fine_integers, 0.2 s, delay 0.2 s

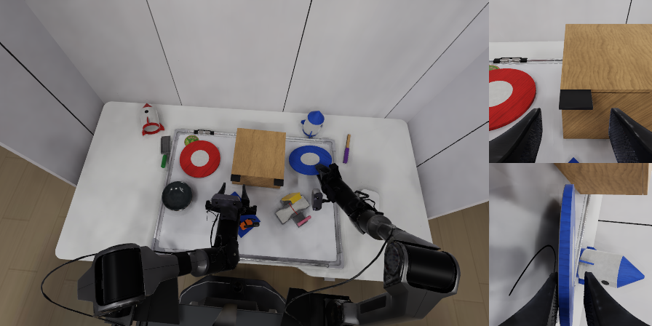R 413 -246 77, 79 40 -46, 42 20 89, 17. L 310 23 117, 94 -1 -35, -1 -100 1, 51. Camera 63 -20 876, 40 2 -92, 9 -100 1
41309,-24645,7656,12173,19598,11934,1733,31046,2251,11740,25658,-113,17899,5073

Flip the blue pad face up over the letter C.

41040,-25009,7228,13200,21182,10055,8015,33959,2166,10943,25579,-118,18025,5006
